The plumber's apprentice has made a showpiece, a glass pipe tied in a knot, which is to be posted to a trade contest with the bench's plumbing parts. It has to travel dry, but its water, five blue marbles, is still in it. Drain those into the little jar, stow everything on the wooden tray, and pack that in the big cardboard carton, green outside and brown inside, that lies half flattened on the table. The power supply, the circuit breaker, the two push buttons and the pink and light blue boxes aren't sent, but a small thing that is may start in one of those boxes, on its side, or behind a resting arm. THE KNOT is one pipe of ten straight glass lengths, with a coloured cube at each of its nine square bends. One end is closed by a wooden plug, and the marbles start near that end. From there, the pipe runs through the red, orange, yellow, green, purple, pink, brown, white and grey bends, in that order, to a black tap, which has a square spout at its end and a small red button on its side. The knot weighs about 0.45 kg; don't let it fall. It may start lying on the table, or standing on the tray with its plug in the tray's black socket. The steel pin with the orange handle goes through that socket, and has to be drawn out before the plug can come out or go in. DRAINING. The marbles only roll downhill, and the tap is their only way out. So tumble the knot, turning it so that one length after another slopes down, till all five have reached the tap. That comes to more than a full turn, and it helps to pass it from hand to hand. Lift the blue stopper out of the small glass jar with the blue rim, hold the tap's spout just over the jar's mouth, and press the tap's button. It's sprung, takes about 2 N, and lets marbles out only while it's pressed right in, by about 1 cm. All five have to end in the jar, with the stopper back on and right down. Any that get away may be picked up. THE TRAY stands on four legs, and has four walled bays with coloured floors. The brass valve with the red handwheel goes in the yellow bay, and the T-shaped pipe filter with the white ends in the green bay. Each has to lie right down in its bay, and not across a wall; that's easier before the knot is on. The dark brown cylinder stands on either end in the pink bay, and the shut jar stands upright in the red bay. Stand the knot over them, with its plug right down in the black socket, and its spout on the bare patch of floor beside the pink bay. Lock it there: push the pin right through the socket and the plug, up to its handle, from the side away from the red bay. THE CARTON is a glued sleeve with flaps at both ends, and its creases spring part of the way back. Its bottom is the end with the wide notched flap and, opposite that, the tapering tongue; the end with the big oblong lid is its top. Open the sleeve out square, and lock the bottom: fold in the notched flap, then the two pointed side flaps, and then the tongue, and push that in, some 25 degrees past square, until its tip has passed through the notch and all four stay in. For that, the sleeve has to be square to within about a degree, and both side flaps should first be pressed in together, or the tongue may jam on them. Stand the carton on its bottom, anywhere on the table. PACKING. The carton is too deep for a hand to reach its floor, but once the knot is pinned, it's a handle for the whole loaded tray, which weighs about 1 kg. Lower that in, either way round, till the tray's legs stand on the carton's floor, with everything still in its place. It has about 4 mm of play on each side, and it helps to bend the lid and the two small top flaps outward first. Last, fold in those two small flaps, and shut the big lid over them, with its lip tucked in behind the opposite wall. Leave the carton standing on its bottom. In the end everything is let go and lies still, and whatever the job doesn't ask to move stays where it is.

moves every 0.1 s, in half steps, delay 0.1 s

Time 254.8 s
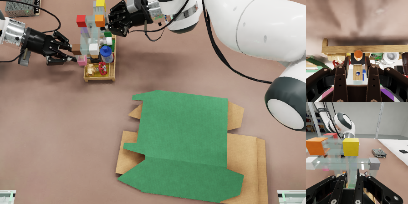C567 R458668395407536501500499600024e577595303 L434694379583556498502500600032e372564305

R502502500 L518520506
R502506500 L520520506
R500508500 L518518508
R500510502 L516518508
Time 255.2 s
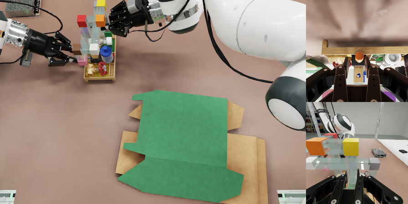C567 R458668395407536501501499600024e577594303 L435695378583556498502500600032e373564306

R500508502 L514516510
R500508502 L512516510
R500508502 L512514510
R500508502 L512514510
R500508502 L510514508
R498508502 L508512506
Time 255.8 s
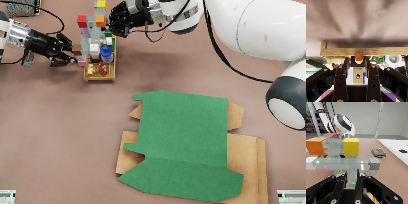C567 R458669395407536501501499600024e577594303 L437696379583556498502499600032e373565306

R498508502 L504506504
R498508502
R498508502
R498508502 L498494500
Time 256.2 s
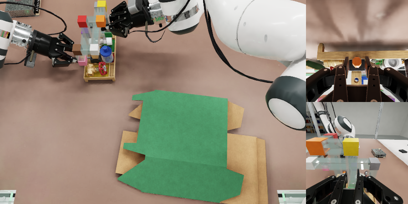C567 R458669395406535501501499600024e577595303 L437698380583556498502499600032e373567308

R498508500 L498496498
R498506500 L498496498
R498506500 L498496496
R498506500 L498496496
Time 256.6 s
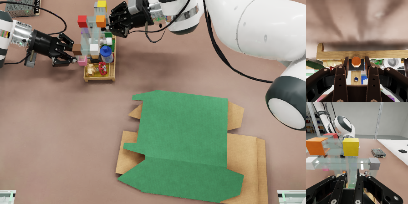C567 R458669395406535501501499600024e577595303 L437698380583556498502499600032e373567308

R498506500 L498496496
L498496496
L498496496
L498496496
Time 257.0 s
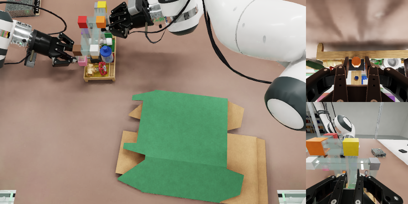C567 R458670395406535501501499600024e577595303 L437698380583556498502499600032e373567308

L498496496
L498496496
L498496496
L498496496
L498496496
L498498496
L498500496
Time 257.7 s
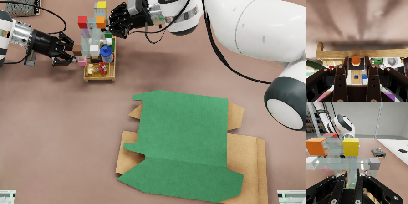C567 R458670395406535501501499600024e577596303 L437697380583556498502499600032e373566307

L498500496
hold
hold
hold
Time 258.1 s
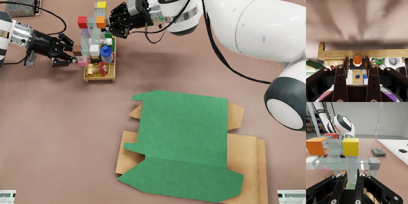C567 R458670395406535501501499600024e577596303 L437697379583556498503499600032e373566307

hold
hold
L500500502500500500468
L500500502500500500468
L500500502500500500468
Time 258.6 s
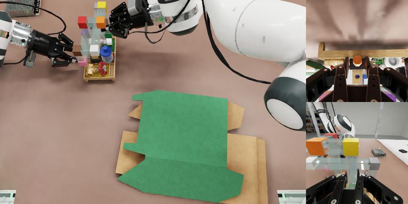C567 R458670395406535501501499600024e577596303 L437697379583556498502499600017e373566307

L500500502500500500484
L500500502500500500485
L500500502500500500485
L500500502500500500485
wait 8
R500496500 L498500500500498502490
R500496500 L494500500
R500496500 L490498500500496506490
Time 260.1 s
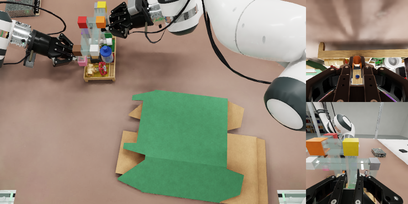C567 R458670395407536501501499600024e577596303 L437697379583556498502499600016e373566307

L486498498500494508490
L480498498498492510490
L478496496498492512490
L480496496498492512490
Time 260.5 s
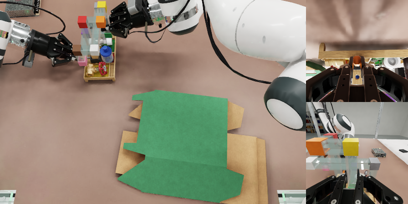C567 R458670395407536501501499600024e577596303 L435697379581558500501499600016e373565306

L482496496498492510490
L488498496498494508490
L492498498498494506490
L496500498498496504490
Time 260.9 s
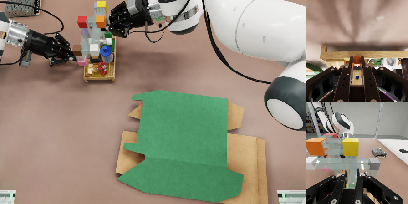C567 R458669395406535501501499600024e577596303 L434697379580561501499499600016e373563305

L498500498498496504490
hold
hold
hold
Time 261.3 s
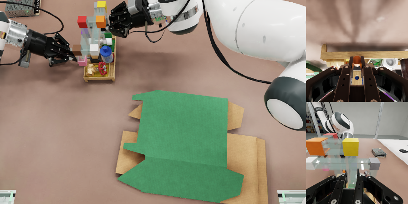C567 R458669395406535501501499600024e577596303 L433697379579561502498499600016e374563304

hold
hold
hold
hold
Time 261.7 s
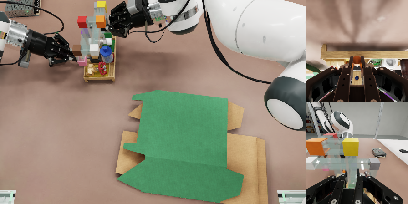C567 R458670395406535501501500600024e577596303 L433697379578562503497500600016e374562304

R502504500
R502508498
R502514498
R502520498
R500528498
R500534498
R500534498
R500540498
R500546498
R500548498
R500552498
R500558498
R500558498
R500558498
R498550498
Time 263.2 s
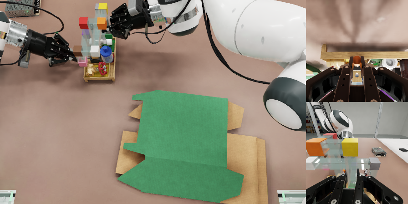C567 R458673395407536501501501600024e577597303 L433697379578562502497500600016e374562304

R496538500
R494534500
R494534500
R494534500
R494534500
R496532500
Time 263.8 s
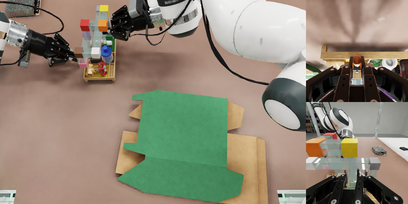C567 R458674395407536501501500600024e577598303 L433697379578562502497500600016e374562304

R496530500
R496516502
R498504500
R498504498
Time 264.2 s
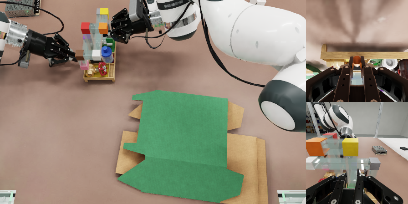C567 R458677395406535501501500600024e576600304 L433697379578562502497500600016e374562304

R500504498
R500504498
R500504498
R500504498
R500504498
R500504498
R500504498
R500504498
R500504498 L504500500
R500504498 L508500500
R500504498 L512500500
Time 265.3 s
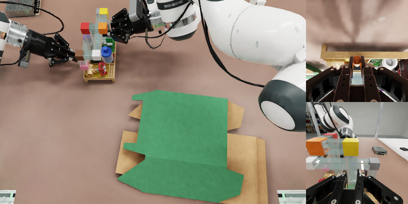C567 R458677395406535501501499600024e576601304 L434697378578562502497500600016e374562304

R500504498 L516500500500502500490
R500504498 L522502500
R500504498 L528500501
R500504498 L534500501
R500504498 L538500501
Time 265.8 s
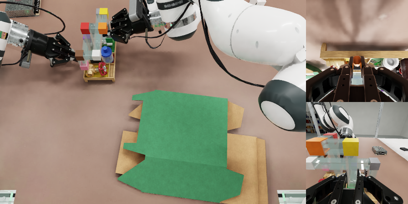C567 R458677395406535501501499600024e576601304 L435697378579562502498500600016e375562304

R500504498 L534500501
R502504498 L532502501
R502504498 L530502501
R502504498 L532502501
